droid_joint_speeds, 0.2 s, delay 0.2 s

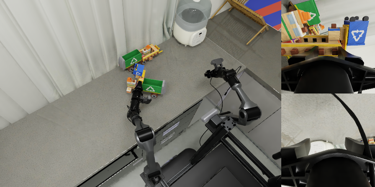R joints -22 61 -55 -5 47 5, 269 -421 198, 62 -25 -74, 37 93 0, 77. L joints -16 113 -66 39 -52 74, 489 54 184, 69 -73 0, -15 -15 98, 45. Camera -135 486 1302, 43 -30 -85, -58 -81 0

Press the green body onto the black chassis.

[0.00, 0.00, 0.00, 0.00, 0.00, 0.00, 0.08, -0.06, 0.01, 0.08, -0.04, -0.08, 0.45, 1.00]
